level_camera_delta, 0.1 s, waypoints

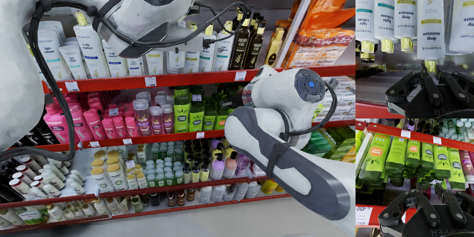R 192 413 542, -16 67 72, -96 7 -28, 38. L -3 129 617, 7 32 94, -100 1 7, 21. Camera 982, 0 67 74, 100 0 0

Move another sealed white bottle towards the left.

R496424512512510503500 L492502453497500502479
